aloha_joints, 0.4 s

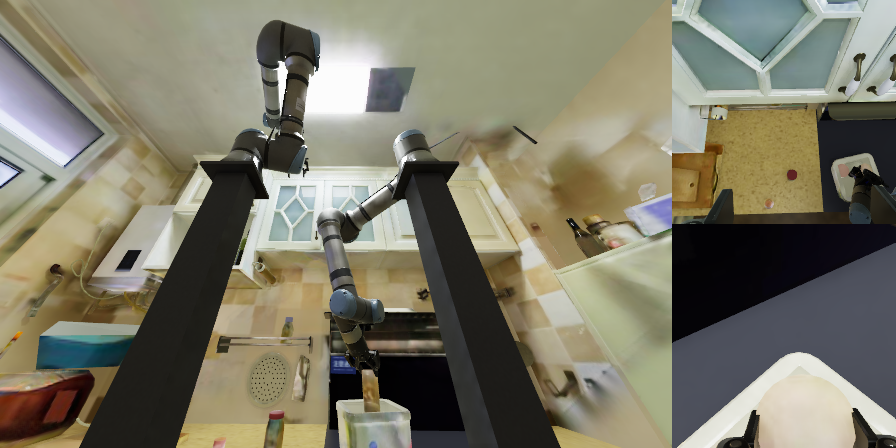R joints -34 -199 -85 16 45 89, 494 -152 236, 59 -39 -71, -55 -83 0, 58. L joints -76 -54 -112 -76 83 12, 375 225 1194, 48 -1 -88, -1 -100 1, 88. Camera -459 -25 305, 83 1 55, 0 -100 0
[-1.326, -0.944, -1.949, -1.334, 1.440, 0.213, 1.00, -0.594, -3.478, -1.492, 0.273, 0.785, 1.549, 0.66]

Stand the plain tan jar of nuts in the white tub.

[-1.326, -0.944, -1.949, -1.334, 1.440, 0.213, 1.00, -0.628, -3.554, -1.375, 0.260, 0.786, 1.503, 0.21]
